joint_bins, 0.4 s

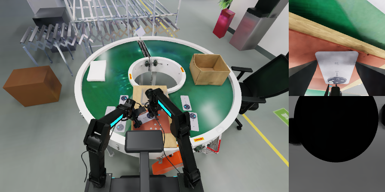R joints 26 134 121 -75 -3 100, 412 -48 85, -2 7 -100, 96 26 0, 18. L joints -21 110 75 -33 20 39, 380 46 71, 21 -42 -88, 90 44 0, 74. Camera -104 27 922, 64 -2 -76, -1 -100 2

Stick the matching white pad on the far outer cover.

128 128 128 128 128 128 56 128 128 128 128 128 128 177
